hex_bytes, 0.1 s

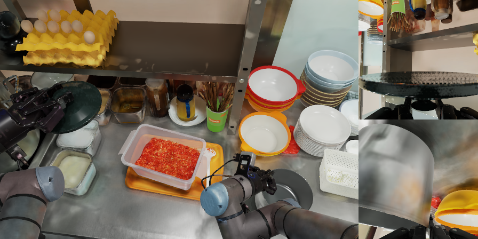R 270 818 379, 69 53 48, -64 15 75, 7. L -291 421 408, 64 6 76, -77 0 64, 38. Camera 957, -4 80 60, 100 5 0

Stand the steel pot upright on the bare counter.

80B800807800800800FFF800800800800800800FF5
